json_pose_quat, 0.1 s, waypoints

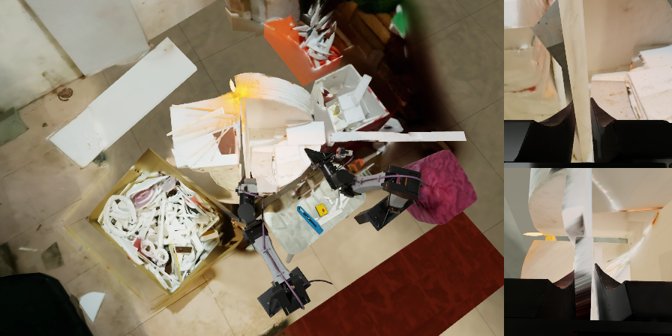R 410 -112 185, 99 -14 6, 6 -2 -100, 16. L 459 169 273, 80 -60 -2, -60 -80 -1, 17. Camera 196 337 1480, 22 -16 -96, -59 -81 0
{"right": {"position": [0.410, -0.112, 0.185], "rotation": [0.474, -0.452, 0.515, -0.553], "gripper": 0.016}, "left": {"position": [0.459, 0.169, 0.273], "rotation": [0.219, 0.678, -0.228, 0.664], "gripper": 0.017}}

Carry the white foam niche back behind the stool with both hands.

{"right": {"position": [0.410, -0.111, 0.183], "rotation": [0.469, -0.465, 0.510, -0.551], "gripper": 0.000}, "left": {"position": [0.459, 0.168, 0.278], "rotation": [0.210, 0.672, -0.225, 0.673], "gripper": 0.000}}
